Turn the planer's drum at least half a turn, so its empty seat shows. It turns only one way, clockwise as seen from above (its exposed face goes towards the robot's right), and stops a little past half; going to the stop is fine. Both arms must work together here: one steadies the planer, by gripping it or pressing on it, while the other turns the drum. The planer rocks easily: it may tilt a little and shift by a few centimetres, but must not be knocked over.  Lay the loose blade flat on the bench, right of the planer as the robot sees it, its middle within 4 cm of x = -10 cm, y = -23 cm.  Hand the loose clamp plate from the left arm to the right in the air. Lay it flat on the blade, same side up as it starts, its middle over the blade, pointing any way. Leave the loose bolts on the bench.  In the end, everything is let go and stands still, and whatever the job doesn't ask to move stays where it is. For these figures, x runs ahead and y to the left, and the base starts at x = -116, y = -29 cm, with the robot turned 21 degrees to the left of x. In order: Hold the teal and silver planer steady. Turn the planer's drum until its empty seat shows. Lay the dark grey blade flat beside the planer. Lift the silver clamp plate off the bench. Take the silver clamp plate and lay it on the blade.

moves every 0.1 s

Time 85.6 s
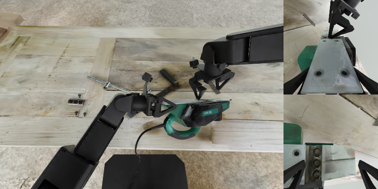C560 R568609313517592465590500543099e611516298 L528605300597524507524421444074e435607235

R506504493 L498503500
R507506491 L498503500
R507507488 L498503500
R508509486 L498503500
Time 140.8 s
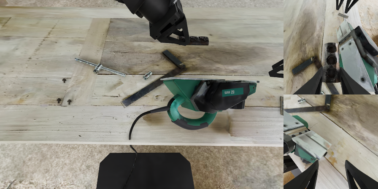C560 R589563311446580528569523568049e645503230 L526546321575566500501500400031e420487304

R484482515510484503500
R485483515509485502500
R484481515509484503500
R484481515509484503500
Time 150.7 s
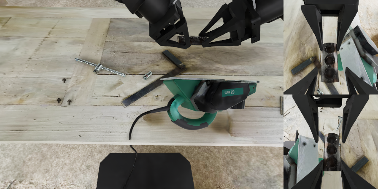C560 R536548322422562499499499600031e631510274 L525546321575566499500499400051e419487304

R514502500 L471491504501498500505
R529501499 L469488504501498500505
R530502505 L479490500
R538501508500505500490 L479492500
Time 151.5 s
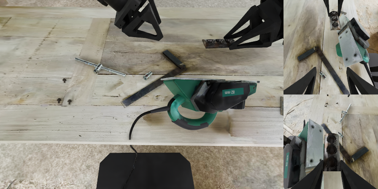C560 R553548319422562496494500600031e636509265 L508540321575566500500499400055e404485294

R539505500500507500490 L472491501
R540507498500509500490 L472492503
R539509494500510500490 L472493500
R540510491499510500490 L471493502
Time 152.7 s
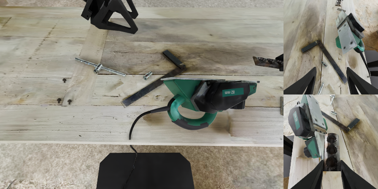C560 R590557310423562516520500598031e644506237 L495537321575566501501500400055e394484286

R531506493500508500490 L498500501
R534508491501508500490
R544511486499510499490
R532506491499508499490
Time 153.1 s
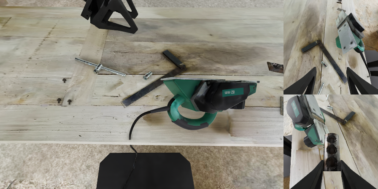C560 R600560307424561522527499596031e645504231 L495536321575566501501500400055e394484286

R530507492499508499490
R533509489500508500490
R545512485499510499490 L499502500
R533508488498508499490 L499502500
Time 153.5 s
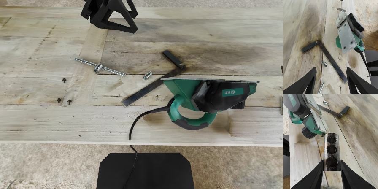C560 R611563304426561528534498594031e645502227 L495536321575566501501500400055e394484286

R530510490498508500490 L499502500
R533513488499508501490 L499502501
R544519483497511498490 L499502501
R532511488498508498490 L499502501
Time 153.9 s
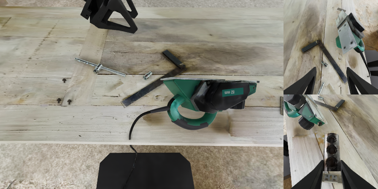C560 R620567301428561533541499591031e645501225 L495536321575566501501500400055e394484286

R527515489499507499490 L499502500
R528521489500508500490
R527522486497508499490
R523525488497505499490 L499501501
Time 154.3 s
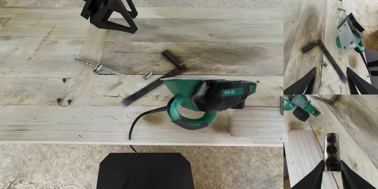C560 R627573299430560538546498589031e645501225 L495536321575566501501500400055e394484286

R520531491499503499490 L499501501
R514540492497503499490
R506539495497502500490
R500534498
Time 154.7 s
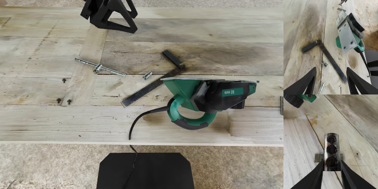C560 R632585298431561540549497587031e645503229 L494536321575566501501500400055e394484286

R502528497
R504523496
R504519497
R503515497
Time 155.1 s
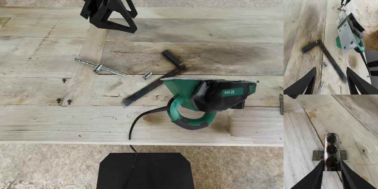C560 R632592297431561540549498587031e645506234 L494536321575566501501500400055e394484286

R503513498
R503513498
R503513497
R502512498
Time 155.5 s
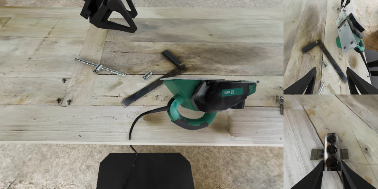C560 R632595297431561540549498587031e645507236 L494536321575566501501500400055e394484286

R503512498 L500502500
R503512498 L500502500
R503509497
R503506497
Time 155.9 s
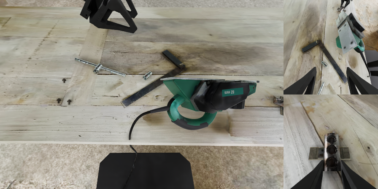C560 R632597298431561540549498587031e645508237 L494536321575566501501500400055e394484286

R503505497
R503505497
R503505497
R503505497
R503505497
R503505497
R502504498
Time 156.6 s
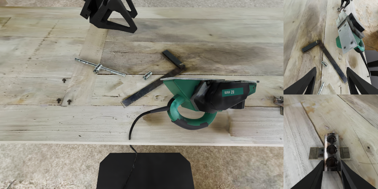C560 R632597297431561540549498587031e645508237 L494536321575566501501500400055e394484286

R502505498
R502504498
R502505498
R502504498
R502504498
R502504498
R502504498
R502504498
R502504498
R502504498
R502504498
R502504498
R502504498
R502504498
R502504498
R502504498
R502504498499500500518
R502504498499500500518
R502503498499500499514
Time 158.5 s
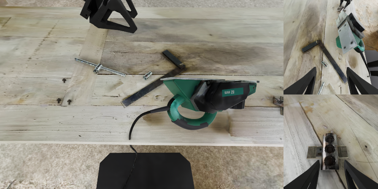C560 R633597298432560541550498587046e645508237 L494536321575566501501500400055e394484286

R499503497
R502492494499499500505
R506481492499499500504
R511467494501500499507
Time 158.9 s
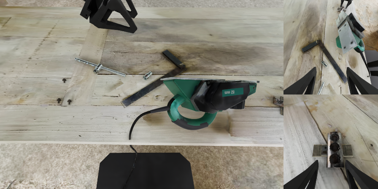C560 R633596295430562536548503588051e645507236 L494536321575566501501500400055e394484286

R516456496503501499505
R518445496505502500508
R517442496505501500506
R511461499505501500500
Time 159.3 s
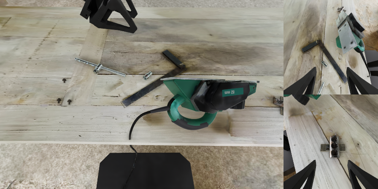C560 R639579292431563536548502588059e645502227 L494536321575566501501500400055e394484286

R504481504505501500500
R499494502
R499494502
R499495501
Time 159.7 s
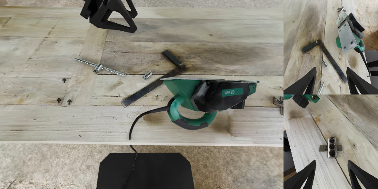C560 R640577292432563537549501587059e645501225 L494536321575566501501500400055e394484286

R500495501
R499495502
R499495502
R499495502
R499494501
R499494501
R499495502
R499495502
R499495502
R499495502
R499495502
R499495502
R500497500
R500498500
R500498500
R500498500
R500498500
R500498500
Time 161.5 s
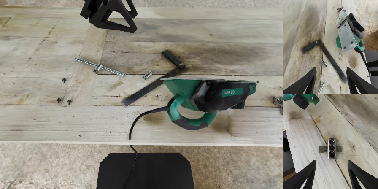C560 R640576293431562538548500588059e645501225 L494536321575566501501500400055e394484286

hold
hold
hold
hold
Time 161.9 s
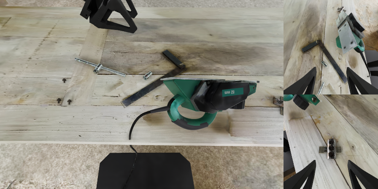C560 R640576293431562538548500588059e645501224 L494536321575566501501500400055e394484286

hold
hold
hold
hold
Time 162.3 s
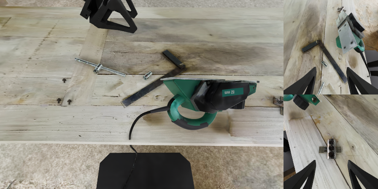C560 R640575293431562538548500588059e645501224 L494536321575566501501500400055e394484286

hold
hold
hold
hold
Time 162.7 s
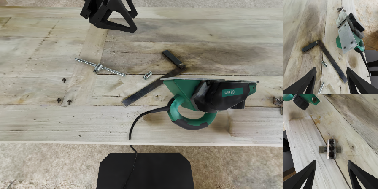C560 R640575293431562538548499588059e645501224 L494536321575566501501500400055e394484286

hold
hold
hold
hold
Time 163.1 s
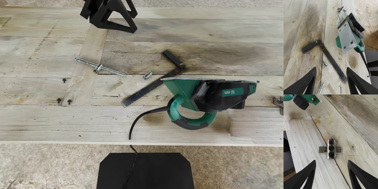C560 R640575293431562538548499588059e645501224 L494536321575566501501500400055e394484286

done
